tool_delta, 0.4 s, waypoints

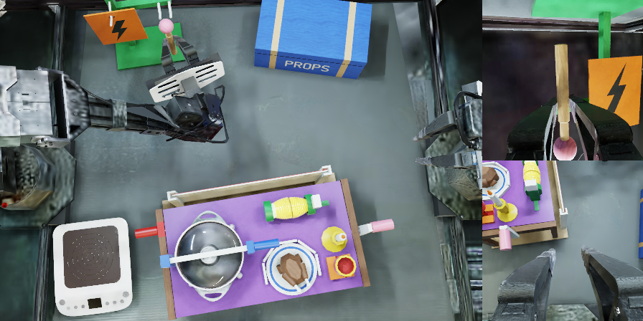R 277 677 163, -70 71 -3, -5 -1 100, 28. L -151 825 425, -39 29 87, -91 -2 -40, 12. Camera 949, -1 98 21, 100 1 0

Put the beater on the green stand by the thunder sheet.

R500500500500500500501 L496497508500500500488
